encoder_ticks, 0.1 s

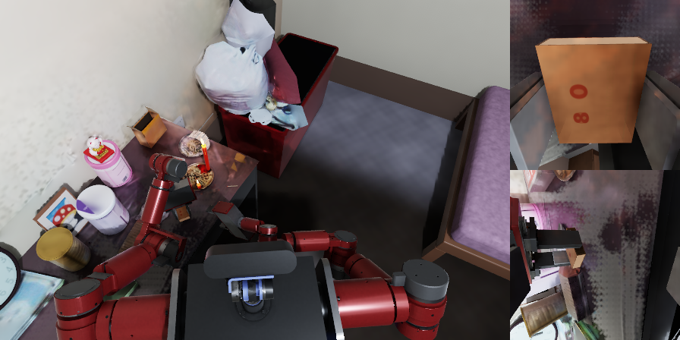R joints 146 -110 8 81 18 -63 -44, 373 116 110, 48 63 -61, -38 -48 -79, 78. L joints -131 -111 105 -75 -9 129 -49, 427 260 55, -23 -12 -97, 30 -95 4, 42. Camera -131 -9 1182, 55 -2 -84, -7 -100 -2
3704,795,2145,2968,2253,1326,1551,78,559,781,3248,1194,1946,3512,1494,42

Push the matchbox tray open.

3704,795,2145,2968,2253,1326,1551,78,505,764,3180,1270,1916,3509,1429,41
